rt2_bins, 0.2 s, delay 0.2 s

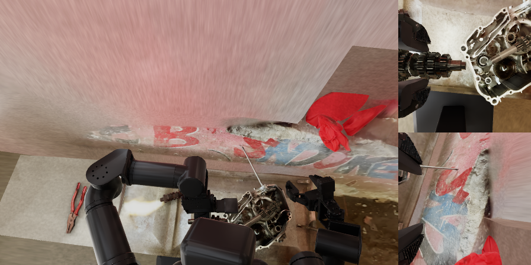R 373 -349 229, 79 18 -59, 23 -97 2, 82. L 211 17 189, -14 -15 -98, -99 2 13, 46. Camera 64 44 1300, 43 0 -90, -1 -100 -1

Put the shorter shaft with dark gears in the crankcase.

0 128 128 128 128 128 128 0 127 116 127 127 131 140 254
